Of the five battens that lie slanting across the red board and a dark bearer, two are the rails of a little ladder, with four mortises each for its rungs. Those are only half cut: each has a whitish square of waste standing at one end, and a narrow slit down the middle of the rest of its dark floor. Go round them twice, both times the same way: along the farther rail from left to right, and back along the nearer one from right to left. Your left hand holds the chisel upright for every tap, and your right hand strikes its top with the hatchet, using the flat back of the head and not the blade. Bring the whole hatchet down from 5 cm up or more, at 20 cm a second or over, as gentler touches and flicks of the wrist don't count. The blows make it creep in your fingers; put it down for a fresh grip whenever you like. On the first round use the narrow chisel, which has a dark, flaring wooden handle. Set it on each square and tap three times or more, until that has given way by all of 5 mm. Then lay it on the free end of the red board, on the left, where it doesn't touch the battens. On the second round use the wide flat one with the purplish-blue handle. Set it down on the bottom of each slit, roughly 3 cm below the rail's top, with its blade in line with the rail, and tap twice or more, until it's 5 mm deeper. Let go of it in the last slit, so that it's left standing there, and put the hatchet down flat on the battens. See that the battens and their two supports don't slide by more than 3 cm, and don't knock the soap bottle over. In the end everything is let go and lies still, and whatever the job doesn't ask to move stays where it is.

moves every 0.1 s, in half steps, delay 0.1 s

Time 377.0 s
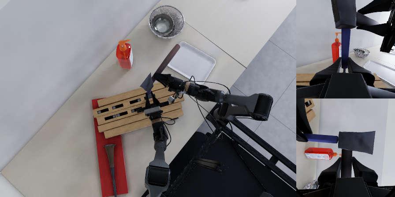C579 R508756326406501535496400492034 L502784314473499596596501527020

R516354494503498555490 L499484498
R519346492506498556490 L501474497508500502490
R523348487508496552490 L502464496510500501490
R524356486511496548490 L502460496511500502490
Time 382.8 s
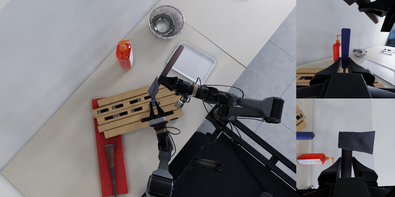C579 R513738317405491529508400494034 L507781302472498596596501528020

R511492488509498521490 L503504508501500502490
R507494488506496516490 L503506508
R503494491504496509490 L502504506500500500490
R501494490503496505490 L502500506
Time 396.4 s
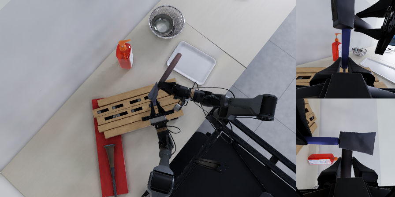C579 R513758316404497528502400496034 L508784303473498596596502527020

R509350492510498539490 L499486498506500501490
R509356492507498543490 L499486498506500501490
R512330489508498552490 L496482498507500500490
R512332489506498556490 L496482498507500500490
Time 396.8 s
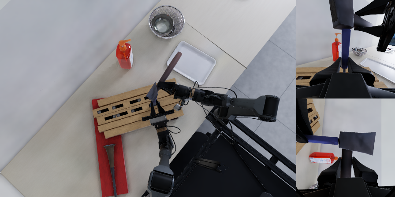C579 R513757316404502527496400493034 L508784303473498596596502527020

R513336491505498557490 L498482497507500500490
R516338492503498558490 L499482498507500500490
R516338492500498558490 L499482498507500500490
R516338492500498558490 L499482498507500500490
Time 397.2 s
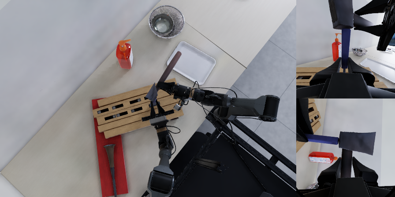C579 R512757316404503527494401491034 L508784303473498596596502527020

R516338492500498558490 L499482498507500500490
R516344494501498559490 L497484499506500501490
R516350494502498557490 L498484501
R514366496502498554490 L501484502
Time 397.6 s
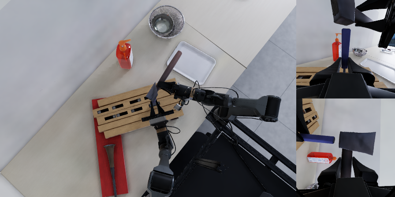C579 R512752316404500527498400492034 L508784303473497596596501527020

R509366492506498549490 L501472497508500502490
R501370487507496543490 L499460496513500501490
R499396488507496532490 L499460496511500502490
R492420488506496520490 L500454493513500501490
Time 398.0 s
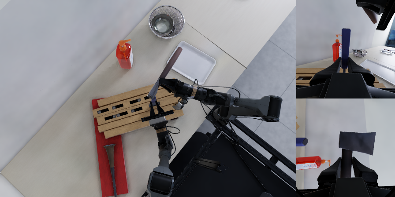C579 R511736315405483526516402492034 L507781302473495596596500527020

R484438487503496508490 L499448488513500501490
R476456485501494497490 L498440487514500500490
R471468486501494490490 L499432484516500499490
R471478488501494487490 L499434484516500499490
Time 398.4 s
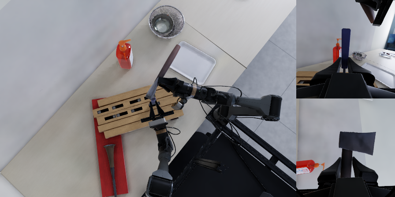C579 R509727312404482523517402493034 L507775301473491596596498527020

R468482488500494486490 L498438482516500499490
R471484486500494486490 L498452487512500499490
R473480485500494486490 L500466493510500501490
R477478484501494487490 L502478496507500500490
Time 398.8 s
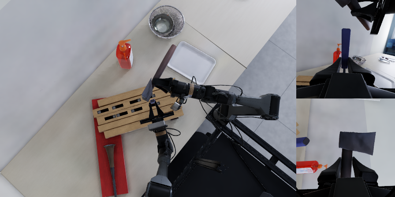C579 R505726310402495520504400496034 L506767298472485595596495527020

R479476483502494489490 L503484498
R482474483502494489490 L502486499
R484474484502496489490 L502486499
R487476485501496487490 L502488499
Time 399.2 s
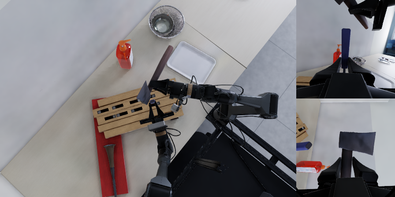C579 R503724307402507517492400498034 L506766298472485595596495527020

R490476485501496487490 L502488499
R493480486501496487490 L494488499
R494486484503494486490 L488488496
R497506488502496482490 L466490492502500503490
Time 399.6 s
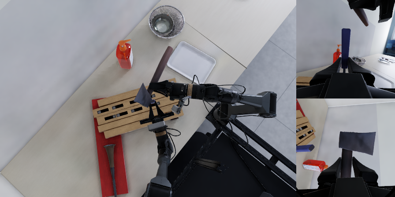C579 R503722304403519514480402500034 L506766298472484595596495527020

R501526490500496476490 L445494486
R501538494499498477490 L430500482499500503490
R498540501501500480490 L433506480497500502490
R495530503501500487490 L448510484
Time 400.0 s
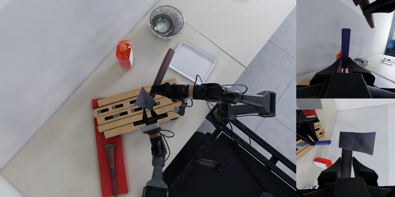C579 R506727302407535511465406501034 L497764296472482594596497528020

R491514504 L461518488493502500490
R486500504 L470524491490504499490
R483494504504500507490 L474526493490504499490
R483492504504500507490 L483522497492502498490
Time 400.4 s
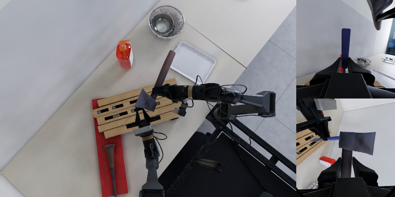C579 R507731302410542511458409502034 L490765293472483595596499528020

R484492506504500507490 L491524501492500498490
R484492506503500508490 L496526505491500497490
R484492506503500508490 L497530507491500497490
R483490504503500508490 L496534508489502498490
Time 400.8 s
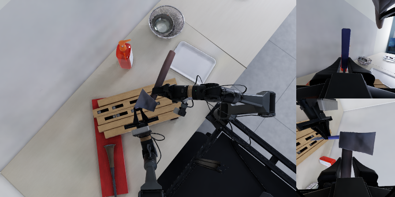C579 R507731302410542511458409501034 L488766292472484595596499528020

R488490503503500508490 L497534509489502498490
R492492503 L497538509489500498490
R498496501 L498538508488500496490
L498534508491500497490
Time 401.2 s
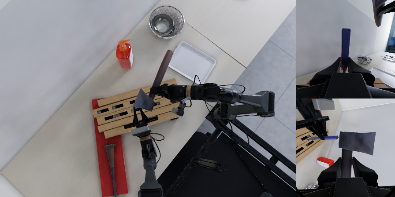C579 R505730302408539511461408500034 L488768293473485595596500527020

L497528507491500497490
R501504502 L499526506492500496490
L499524506492500496490
L499524506493500497490
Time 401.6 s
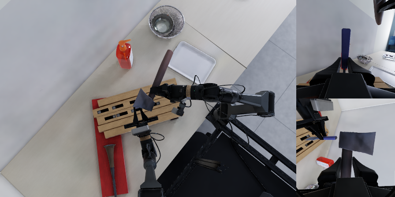C579 R505730302408539511461408500034 L488769293473487595596500527020

L499520506493500497490
L498512504
L498504501
hold
